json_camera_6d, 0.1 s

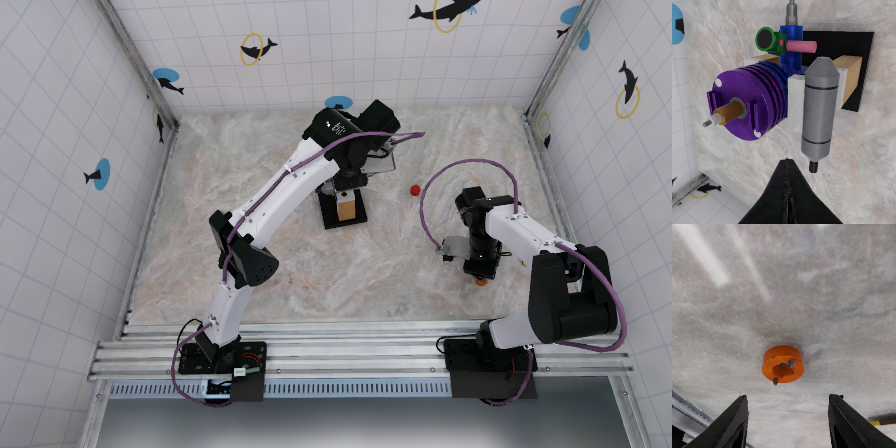R 354 113 946, 28 55 79, 39 -82 43, 42. L 18 -120 853, -3 -1 100, 20 98 2, 0. Camera 945, -4 -49 -87
{"right": {"position": [0.354, 0.113, 0.946], "rotation": [-0.877, -0.188, 0.442, 0.390, -0.816, 0.427], "gripper": 0.042}, "left": {"position": [0.018, -0.120, 0.853], "rotation": [0.980, -0.197, 0.030, 0.196, 0.980, 0.019], "gripper": 0.000}}

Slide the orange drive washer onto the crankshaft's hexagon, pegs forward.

{"right": {"position": [0.359, 0.121, 0.958], "rotation": [-0.876, -0.194, 0.442, 0.392, -0.819, 0.418], "gripper": 0.043}, "left": {"position": [0.018, -0.120, 0.853], "rotation": [0.980, -0.197, 0.031, 0.196, 0.980, 0.018], "gripper": 0.000}}
